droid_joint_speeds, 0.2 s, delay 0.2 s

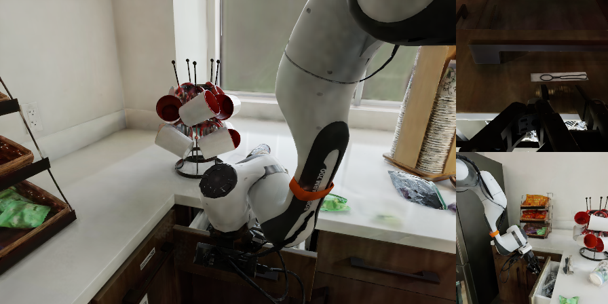R joints 9 18 -12 -137 -76 157 127, 519 -62 -53, 27 -44 -86, 85 53 -1, 32. Camera 83 363 467, 70 -61 -37, -65 -76 1

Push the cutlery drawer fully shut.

[-0.21, 0.16, 0.01, 0.25, 0.17, 0.08, -0.33, 0.64]
